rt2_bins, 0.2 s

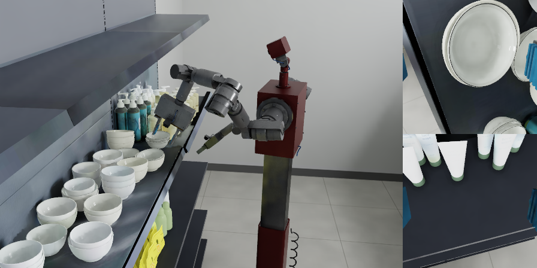R 518 -372 -208, 74 0 -67, -2 -100 -2, 74. L 381 418 168, 42 2 -91, 90 5 42, 74. Base. Camera -369 1927 791, 34 -88 -34, -93 -36 0

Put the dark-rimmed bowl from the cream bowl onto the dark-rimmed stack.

0 128 128 128 128 128 128 0 128 126 127 129 128 133 3 128 128 128
